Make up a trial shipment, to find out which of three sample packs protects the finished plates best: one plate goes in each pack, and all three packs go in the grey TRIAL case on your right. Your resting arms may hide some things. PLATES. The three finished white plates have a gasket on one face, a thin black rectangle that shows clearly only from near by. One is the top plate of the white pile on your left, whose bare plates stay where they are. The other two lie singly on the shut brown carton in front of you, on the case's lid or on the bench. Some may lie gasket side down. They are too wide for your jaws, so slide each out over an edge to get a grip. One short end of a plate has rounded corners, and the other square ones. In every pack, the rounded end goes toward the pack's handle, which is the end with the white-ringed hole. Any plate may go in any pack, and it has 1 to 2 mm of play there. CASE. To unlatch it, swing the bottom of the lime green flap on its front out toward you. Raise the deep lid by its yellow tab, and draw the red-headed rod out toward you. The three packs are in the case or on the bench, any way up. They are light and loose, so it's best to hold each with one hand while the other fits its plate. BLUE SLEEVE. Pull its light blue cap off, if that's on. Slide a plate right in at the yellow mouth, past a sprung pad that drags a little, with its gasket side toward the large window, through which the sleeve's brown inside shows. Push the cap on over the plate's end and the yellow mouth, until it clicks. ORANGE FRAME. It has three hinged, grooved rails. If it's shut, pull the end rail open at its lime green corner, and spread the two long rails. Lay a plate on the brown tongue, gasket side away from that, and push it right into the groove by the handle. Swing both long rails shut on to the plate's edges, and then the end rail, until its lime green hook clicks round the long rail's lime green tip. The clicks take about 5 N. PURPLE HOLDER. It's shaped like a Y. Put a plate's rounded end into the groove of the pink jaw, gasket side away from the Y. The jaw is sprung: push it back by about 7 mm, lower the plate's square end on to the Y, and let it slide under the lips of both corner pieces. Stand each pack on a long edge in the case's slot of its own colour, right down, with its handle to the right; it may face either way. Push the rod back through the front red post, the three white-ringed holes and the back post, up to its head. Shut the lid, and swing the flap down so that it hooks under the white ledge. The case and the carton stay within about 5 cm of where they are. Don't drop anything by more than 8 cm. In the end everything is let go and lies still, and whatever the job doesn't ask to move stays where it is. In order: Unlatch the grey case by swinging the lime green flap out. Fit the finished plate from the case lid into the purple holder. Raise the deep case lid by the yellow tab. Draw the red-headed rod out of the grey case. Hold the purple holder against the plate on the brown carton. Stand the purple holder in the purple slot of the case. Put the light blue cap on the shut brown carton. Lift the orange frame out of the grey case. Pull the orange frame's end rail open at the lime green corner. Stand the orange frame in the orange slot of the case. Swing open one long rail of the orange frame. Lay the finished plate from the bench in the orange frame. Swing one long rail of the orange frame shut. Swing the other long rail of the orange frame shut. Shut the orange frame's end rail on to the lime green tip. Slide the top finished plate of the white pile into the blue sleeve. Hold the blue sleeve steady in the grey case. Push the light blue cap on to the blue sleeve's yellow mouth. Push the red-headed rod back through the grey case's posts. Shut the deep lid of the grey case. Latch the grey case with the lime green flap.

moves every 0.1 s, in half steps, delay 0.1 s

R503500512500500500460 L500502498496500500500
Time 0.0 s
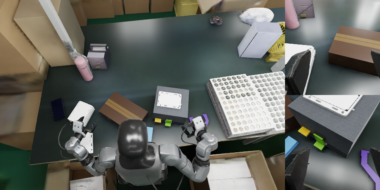C561 R557731333463559572590504543080e562725267 L418734339528527592596495472080e434744272

R505502524500500498460 L502502496492502502500
R509502530500500498460 L502502494490502502500
R509504530498500498460 L502502494490502502500
R511504529498500498466 L502502494490502502500
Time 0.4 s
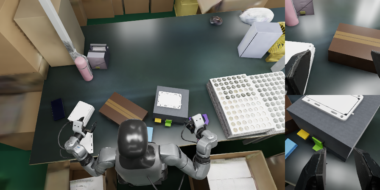C561 R557731336462558572590504544026e563725270 L418734338528531591596495472080e432743271

R509502530500500496483 L502504494490502502500e483484485
R509502532 L500504494490500502500e483484483
R508500534 L500504494490500502500
R508502534e513486523 L500504496490500502500
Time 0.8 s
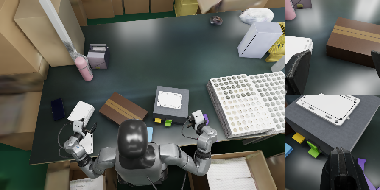C561 R558731342462558572589504545000e565725274 L418735337529537588596493471080e430741269

R508502534e513486523 L500506494490500502500
R504500534 L498506494490500502500
R504498534 L498506492490500502500
R505498532 L498506494490500502500
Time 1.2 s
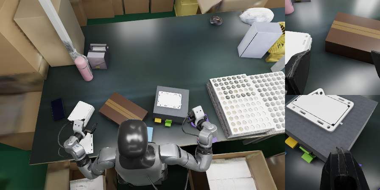C561 R560732348463559572590503544000e567723279 L418737336529543586596492472080e428739268

R503498532498500502500 L496508494490498502500
R500498534 L494510492488498503500
R498498534498502504500 L494512492488496503500
R498500534 L492514492488496503500
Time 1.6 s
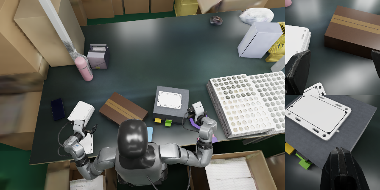C561 R560732354462559571590505544000e568722284 L418738335529548583596490472080e426737267

R498498534500502504500 L492514492488496503500
R500498534500502504500 L490514492488496503500
R500496534500502504500 L490512492488496503500
R498498534500500502500 L490512492488496503500
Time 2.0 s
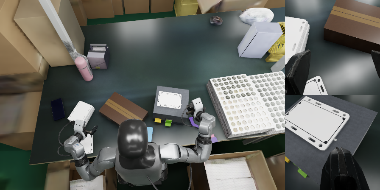C561 R559732359460558571590510543000e568722289 L418741333528554579596489473080e425736267

R494502534500500502500 L488514491488496503500
R494504534500500502500 L488516491488496503500
R494504534502500502500 L486516491488496503500
R496504534 L486516493488496503500
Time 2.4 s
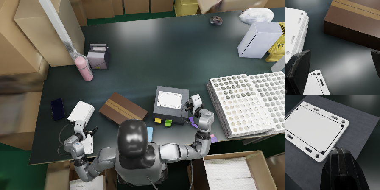C561 R558734365458558570589513543000e568721294 L418743332528560575596488474080e424735266

R494504534502500502500 L486516493488494503500
R494504534 L486516491488494501500
R497506532 L484522489484494503500
R501504530 L480526489482496503500
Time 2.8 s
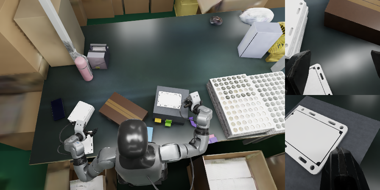C561 R557736370457558569589515543000e567722299 L417747331527566570596486476080e423733266

R501504530 L478530489480496503500
R503502530506498496500 L479530487480496503500
R501500524506498496500 L482520491486496503500e488482495
R501494514504498496500 L480520493486498503500
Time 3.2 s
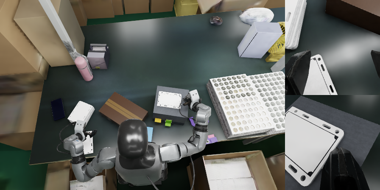C561 R557738374457558569589515543000e566722301 L415752329526574562596485479080e421731265

R498488508 L484522493486500501500
R498486506 L480526493484500503500
R500482506506498498500 L478528491482500503500
R500482506506498498500 L480520495486500503500
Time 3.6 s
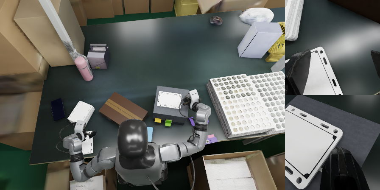C561 R557739375457559569589515543000e565722302 L413756327526580554596483479080e419728266

R500486506 L478520495486502503500
R500490504 L476520497486504505500
R500494502 L474524497484506505500
L474524499484506503500
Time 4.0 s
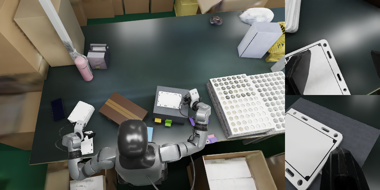C561 R557738375457557570589513544000e565721302 L411761326526585545596482479080e416725268

L474520501484508503500
L474518501484510505500
L476516501486512505500
L478514501488510503500
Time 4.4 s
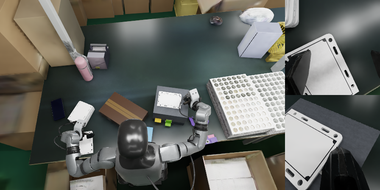C561 R557737376457557570589513544000e565721302 L408765326528590534595480474080e414722272

L480510501492508504500
L480506503492508504500
L480502507494510506500
L478502507494512506500
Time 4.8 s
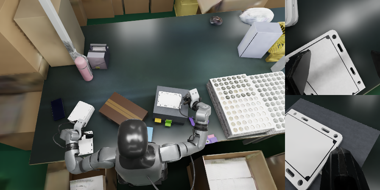C561 R557737376457557570589513544000e565721302 L406768326530592526593479469080e413721275

L480504505494512506500
L480502505494510506500
L482498505496508504500
L482496505496508504500e493478518
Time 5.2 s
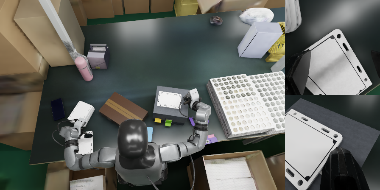C561 R557737376457557570589513544000e565721302 L404770326530593519590478463080e412719279

L482496507496510506500e493476518
L483496511498510504500
L485498511498510504500
L484496507498510504500
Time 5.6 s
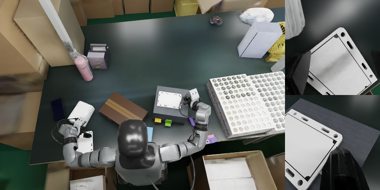C561 R557737376457557570589513544000e565721302 L403771327531594514588478458080e411717282

L480494507496510506500
L482494505498506506500
L482494505498508506500
L482494505498510506500e497484516
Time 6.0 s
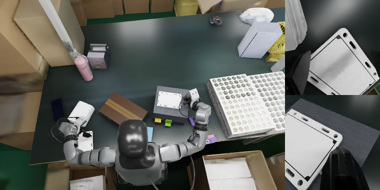C561 R557737376457557570589513544000e565721302 L402771327531595509585477453080e411717286

L479492511498510506500e497482522
L482494507498508504500
L486496505
L488492501
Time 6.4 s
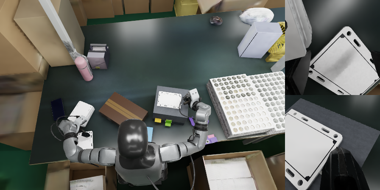C561 R557737376457557570589513544000e565721302 L401771328530595505582477448080e411715289

L490490504
L492490508
L492490508
L492490508
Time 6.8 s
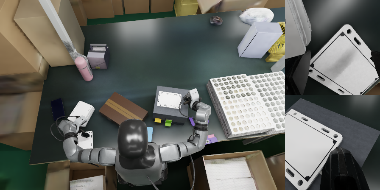C561 R557737376457557570589513544000e565721302 L400771328529595504582477447080e411715289

L494494504
L496496504
L498496502
hold
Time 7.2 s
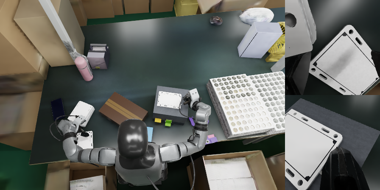C561 R557737376457557570589513544000e565721302 L399771329529596506582478448080e411715289

hold
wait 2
R500506500 L502506498
R500510500 L502510498
R502514500 L502512498
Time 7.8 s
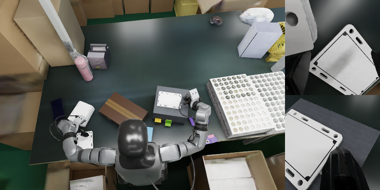C561 R557737376457557570589513544000e565721302 L399770329528596505582479448080e411715289

R502518498 L502514496
R502520496496502500500 L502514496
R500520496 L502514498
R500518498 L502510500
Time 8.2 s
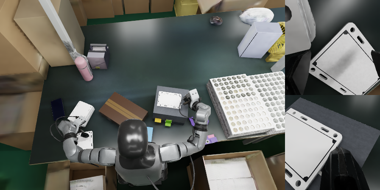C561 R557738376457557570589513544000e565722302 L399772328528596505583479448080e411715289

R500518498 L502510500e500494504
R500518498 L502512500e500494504
R500520498 L506516496
R500520496 L502514498
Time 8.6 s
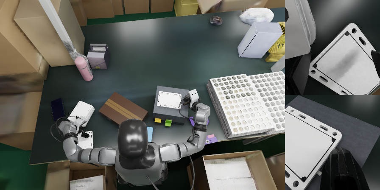C561 R557740376457557570589513544000e565723302 L399774328528596506583479448080e411715289

R500518496 L502512500
R498518498 L502514498
R498518498 L502514498
R498518498 L502514498
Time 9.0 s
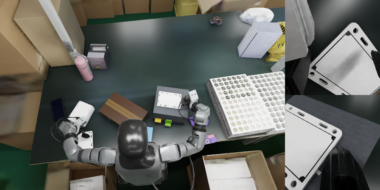C561 R556741376457557570589513544000e564723302 L399775328528596506583479448080e411715289

R500514498 L502510498
R500512498 L502508498
R500510496 L504508498
R500510498 L504508498
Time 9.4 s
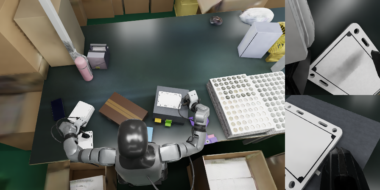C561 R556742376457557570589513544000e564724302 L399775328529596506583479448080e411716289

R498510498 L504508496
R500508498 L504506496
R500506498 L504506496
R500506498 L504506496
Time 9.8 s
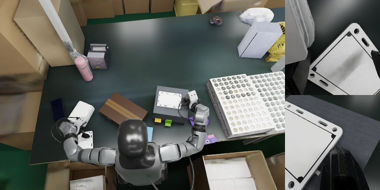C561 R556743376457557570589513544000e564724301 L399775328528596506582479448080e411716289

R500506498 L504506496
R500506498 L504506496
R500506498 L504506496
R500506498 L504506496
R500504498 L504506496
R494502498 L504504492
R490498500 L507502486
R480498501 L507502476
R472500503 L509502470
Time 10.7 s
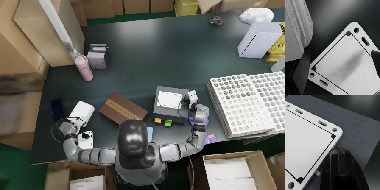C561 R556743376458558570589512543000e564724302 L399776327528596506582480447080e411715288

R466500504 L509502470
R464500502 L511502470
R462500502 L511502470
R464500502 L511502470
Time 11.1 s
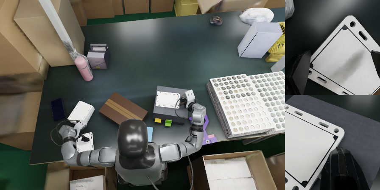C561 R552743377460558571590511542000e563726303 L400776322527596506582480447080e410713283

R472500501 L509500480
R474500501 L509502480
R472500501 L507502480
R470500501 L507502476
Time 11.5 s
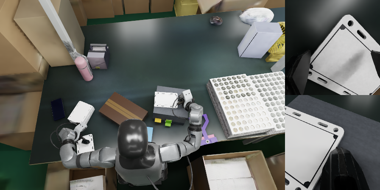C561 R549743377460558571590511542000e561727304 L401776318527596507582480447080e410710280

R472500501 L507502480
R472500501 L507502480
R472500499 L507502480
R474500499 L507500482
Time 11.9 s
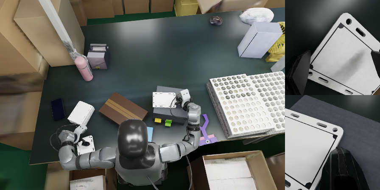C561 R546743378460558571590511542000e560727305 L401776316527596507582480447080e409709278

R474500499 L507502482
R476500499 L505502484
R476500499 L505502484
R476500499 L505502482
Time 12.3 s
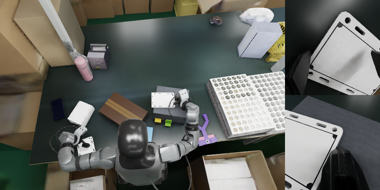C561 R544743378460558571590511542000e559728305 L402776314527596507582480447080e409707276

R476500499 L505500484
R478500499 L503500488
R478500499 L503500488
R478500499 L503502486
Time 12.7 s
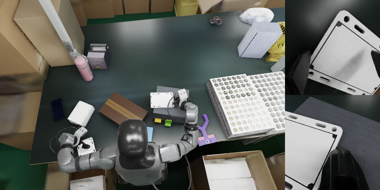C561 R543743379460558571590511542000e558729306 L402776312528596507582480447080e410706275

R478500499 L503502484
R478500499 L505502484
R476500499 L505500486
R478500497 L505502486
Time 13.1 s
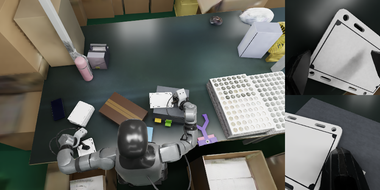C561 R541743379460558571590511542000e558729306 L402776310527596507583480447080e410706274

R480500497 L502502490
R484500497 L502502492
R484500497 L502502492
R486500497 L502502492
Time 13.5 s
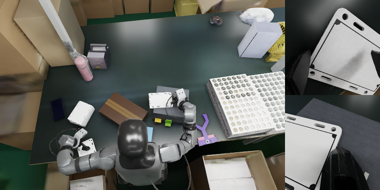C561 R540743379460558571590511542000e557729307 L403776309527596507582480447080e410705273

R486500497 L502502494
R486500497 L500502494
R486500497 L500502494
R488500497 L502502494
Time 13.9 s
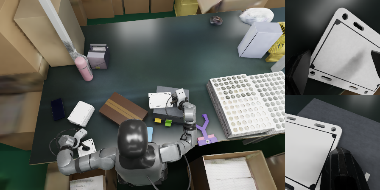C561 R540743379460558571590511542000e557729307 L403776309527596507583480447080e410705273

R490500498 L502502494
R494500498 L502502496
R494500498
R496500498 L502500496
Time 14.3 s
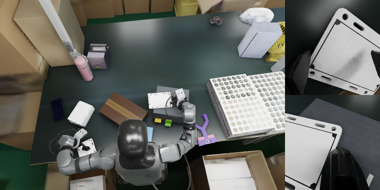C561 R539743379459558570590512543000e557729307 L403776309527596507583480447080e410705273

L502502496
hold
hold
L502502496
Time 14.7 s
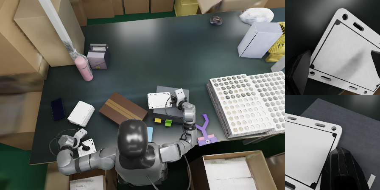C561 R539743379458558570589512543000e557729307 L403776309528596507583480448080e410705273

L502502496
R510476498502500500500 L500478508
R520452499 L495456520
R526450497508500496540 L505454528504500498460
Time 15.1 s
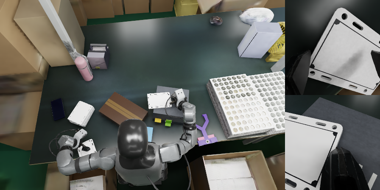C561 R539742378457559568589514544000e557729307 L403774308529596504583477449080e410704273

R530454499516500493540 L512462543514500497460
R528466495518496493540 L520474537514498493462
R530466497518496491525 L520476535514498493482
R524468503516498493512 L513482525510500496493
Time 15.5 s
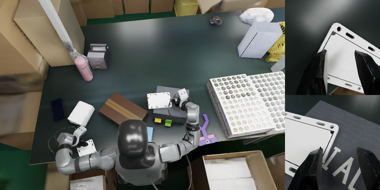C561 R542738375456558569588511547048e560727305 L405769312532594508583476450032e410702273

R520470501516500493500 L513482525510500496500
R522472495518500493500 L517480529510498494500
R524468491520498491500 L521478533512498493500
R526466493520498491500 L521478533512498493500
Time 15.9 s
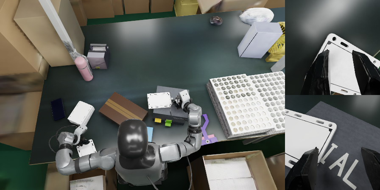C561 R544737374455555571587507549055e562726302 L409767314536592512583474450029e410702272

R524464493520498493500 L521478533512498493500
R526466493520498493500 L523476533512498493500
R524466491520498491500 L523476533514498493500
R520470497516500493500 L513482527512498497500
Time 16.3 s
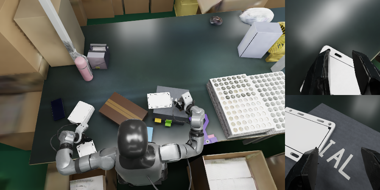C561 R547734371454551573585503552055e563727298 L413764318542589517582471451029e410703272

R518470495518502493500 L511482529510498496500
R518472491518502493500 L513480533510498494500
R517472485520500493500 L518478535510498492500
R517470485520500495500 L519480531510498492500
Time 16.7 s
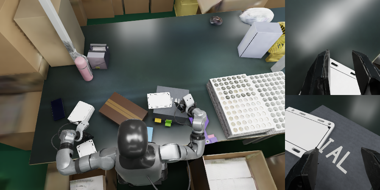C561 R548732368454547575585498553055e564728294 L416762321546586522582469452029e410703272

R517470485520500495500 L519478531508498494500
R515468485520500495500 L521478533510500494500
R515470483520500493500 L521478533510500492500
R515474487518500495500 L517482529508500494500
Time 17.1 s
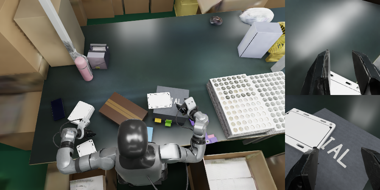C561 R549730365453542578584494554055e563729289 L419759325551582526581465452029e410704274

R511476484518502495500 L515482527506498494500
R507478478518502497500 L515482529506498494500
R505476472518504497500 L517480531508498492500
R507474472518504495500 L517480533508498494500
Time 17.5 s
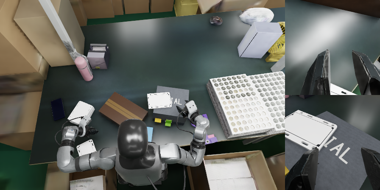C561 R550729361452536580584491554055e562731284 L423757329556578528579462452029e409704275

R505476470518502495500 L515480531506498494500
R505478470518502497500 L517480531506498494500
R505480472518502497500 L515480529506498492500
R503484472516504497500 L513482527506498494500
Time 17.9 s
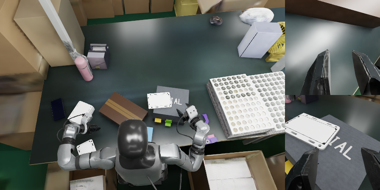C561 R549727355452530583584488553055e559734278 L427754333560574531577458452029e409704278

R499488472514506497500 L509484524506498496500
R495490470512506499500 L509486524506498496500
R495492470510506496500 L509484526506498496500
R495492470510506496500 L509484524504498496500
